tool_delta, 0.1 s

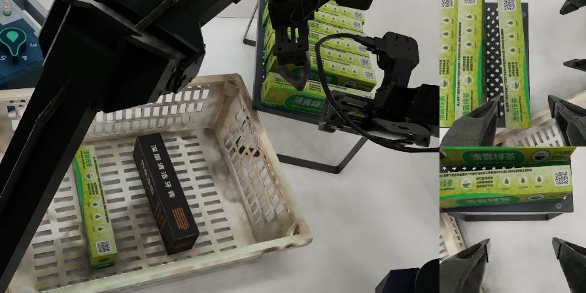R 339 523 462, 6 85 53, 100 -1 -8, 69. L 255 495 537, 50 86 -7, -9 -4 -100, 51. Camera 713, 21 78 58, 97 -26 0

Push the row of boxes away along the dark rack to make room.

R508489523501499501500 L476498493502505499494
